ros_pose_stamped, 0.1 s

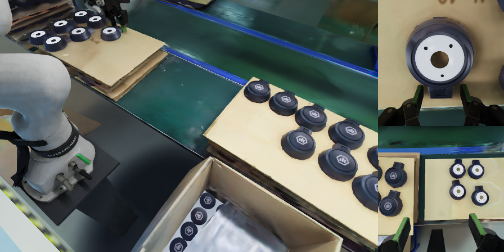R 350 -523 391, 49 -1 -87, 2 -100 2, 91. L 560 805 104, 0 -1 -100, -1 100 -1, 63. Camera -44 -21 626, 49 32 -81, 57 -82 2
right_pose: {position: {x: 0.3498, y: -0.5233, z: 0.3912}, orientation: {x: 0.967, y: 0.015, z: 0.256, w: 0.007}}
right_gripper: {position: 0.0908}
left_pose: {position: {x: 0.5605, y: 0.8047, z: 0.1043}, orientation: {x: -0.003, y: 1.000, z: -0.004, w: 0.001}}
left_gripper: {position: 0.0633}

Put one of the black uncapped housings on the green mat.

left_pose: {position: {x: 0.5603, y: 0.8045, z: 0.1043}, orientation: {x: -0.003, y: 1.000, z: -0.004, w: 0.000}}
left_gripper: {position: 0.0593}
